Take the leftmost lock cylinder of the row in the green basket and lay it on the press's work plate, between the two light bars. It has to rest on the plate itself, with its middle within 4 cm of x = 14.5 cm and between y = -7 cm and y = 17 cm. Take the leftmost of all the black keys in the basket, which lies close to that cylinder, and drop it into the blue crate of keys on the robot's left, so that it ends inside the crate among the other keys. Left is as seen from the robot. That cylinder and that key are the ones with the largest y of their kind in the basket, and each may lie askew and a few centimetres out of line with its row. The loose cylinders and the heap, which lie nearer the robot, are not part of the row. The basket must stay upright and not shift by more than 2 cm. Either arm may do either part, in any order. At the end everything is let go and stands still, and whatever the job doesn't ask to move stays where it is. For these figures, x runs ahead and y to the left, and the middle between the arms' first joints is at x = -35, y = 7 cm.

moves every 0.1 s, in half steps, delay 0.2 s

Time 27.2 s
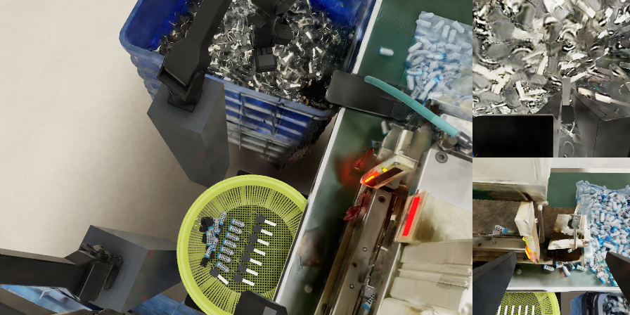C575 R515621210570564469459501409086 L520744400504600494522494403032

L500476500
L501462502
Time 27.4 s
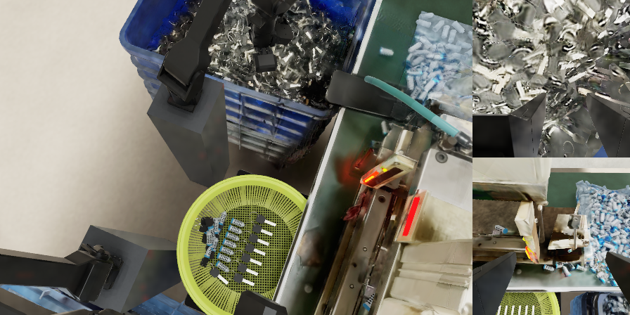C575 R515621210570564469459501409086 L520743400504600494522494403037

L501440502
L500426500
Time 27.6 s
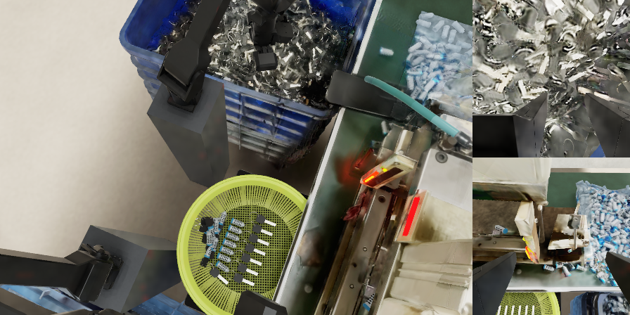C575 R515621210570564469459501409086 L521739400504600495522494403036

L499450498
L499484498
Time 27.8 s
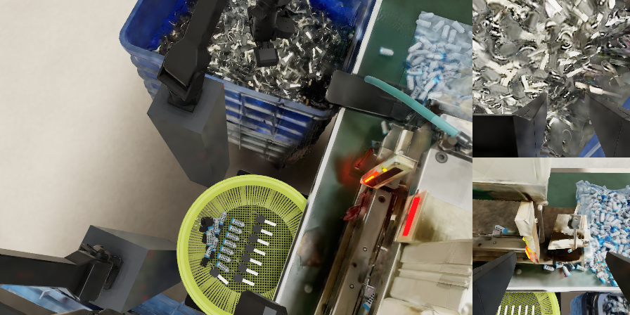C575 R515621210570564469459501409086 L521732400504600495522494403036

hold
hold
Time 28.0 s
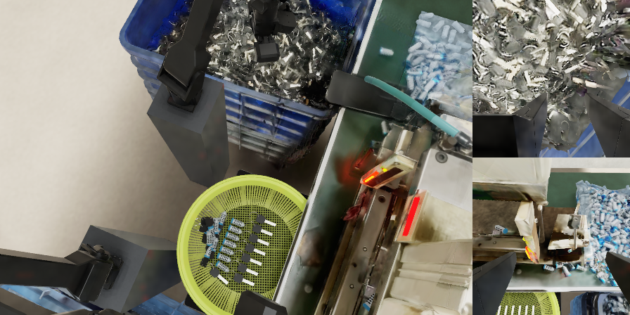C575 R515621210570564469459501409086 L521730400504600494522494403036

hold
hold
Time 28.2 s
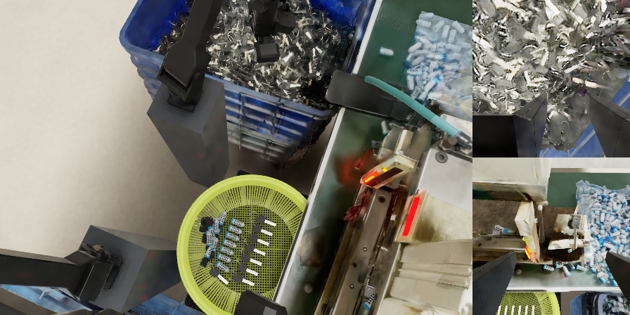C575 R515621210570564469459501409086 L521730400504600494522494403036

hold
hold
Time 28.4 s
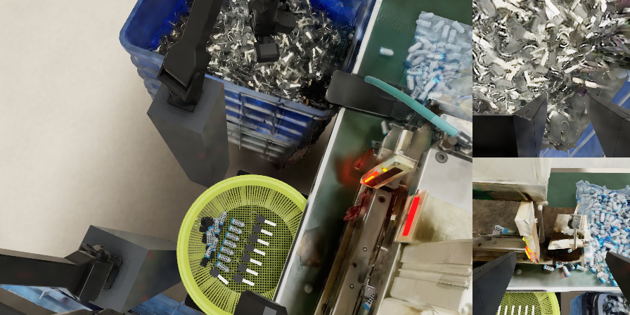C575 R515621210570564469459501409086 L521730400504600494522494403036

hold
hold
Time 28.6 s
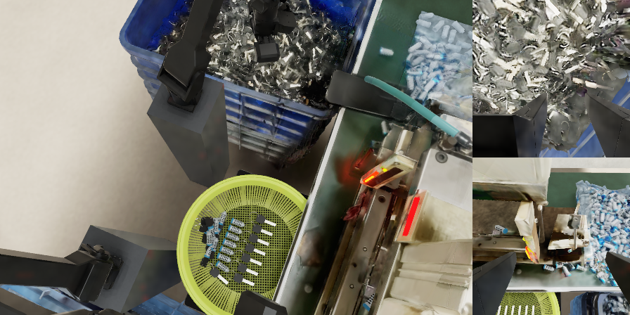C575 R515621210570564469459501409086 L521730400504600494522494403036

hold
hold
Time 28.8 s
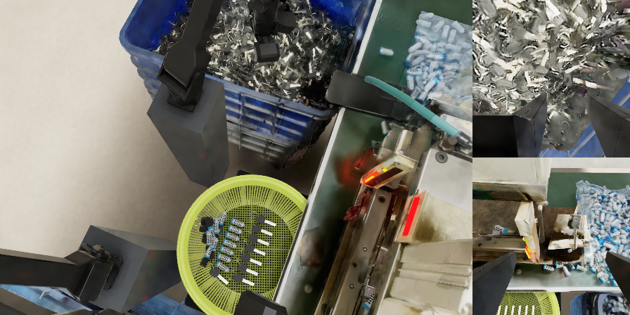C575 R515621210570564469459501409086 L521730400504600495522494403036

hold
hold
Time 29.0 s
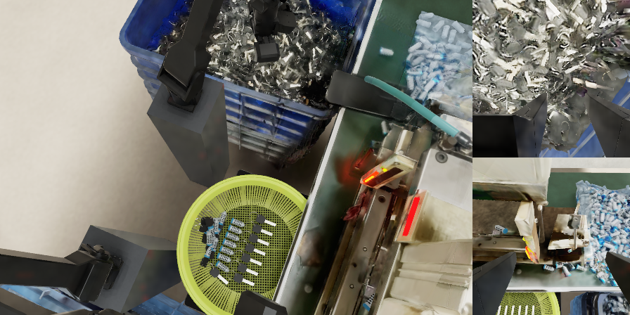C575 R515621210570564469459501409086 L521730400504600495522494403036

hold
hold
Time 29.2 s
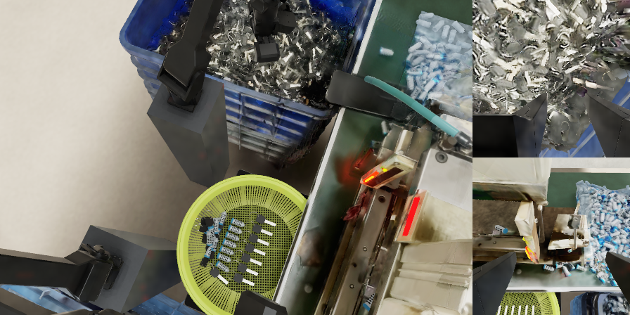C575 R515621210570564469459501409086 L521730400504600495522494403036

done
